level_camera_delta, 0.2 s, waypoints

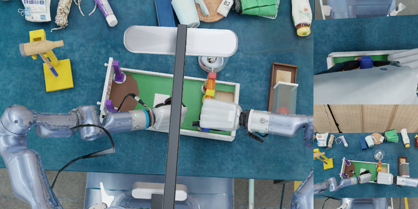R 146 1109 258, -21 97 -15, -97 -19 14, 25, tips -6 97 114, -23 116 144, -25 79 89, -39 79 74, -58 82 68. L 35 1194 345, -6 86 51, 97 17 -16, 25, tips 3 96 120, 24 117 143, 24 77 86, 39 75 74, 56 75 66. Camera 1244, 0 96 28, 100 0 0

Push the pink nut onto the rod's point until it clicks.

R499500500500500500475t500499501i500499500m500500500 L500500501500500500475
